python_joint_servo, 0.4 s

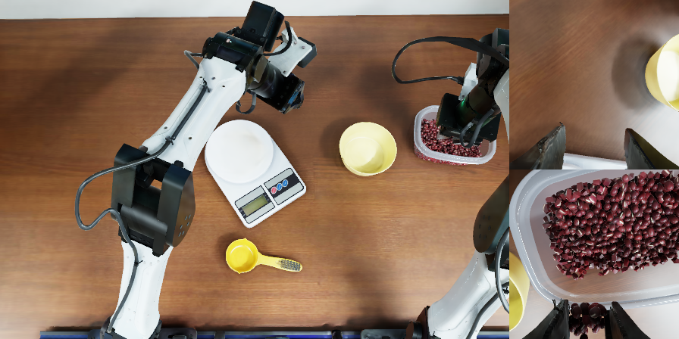R joints -13 117 99 -72 -1 7, 389 -332 114, 2 1 -100, -33 -94 -2, 21. L joints -25 130 119 -55 22 12, 463 -27 140, 18 -49 -85, -66 -70 26, 41. Camera 29 35 908, 34 1 -94, 0 -100 -1
right.servo_j([-0.230, 2.035, 1.719, -1.250, -0.022, 0.117])
right.gripper.move(0.021)
left.servo_j([-0.437, 2.273, 2.080, -0.965, 0.378, 0.211])
left.gripper.move(0.041)

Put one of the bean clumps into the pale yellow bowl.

right.servo_j([-0.229, 2.022, 1.741, -1.254, -0.011, 0.117])
right.gripper.move(0.019)
left.servo_j([-0.437, 2.273, 2.080, -0.965, 0.377, 0.211])
left.gripper.move(0.042)
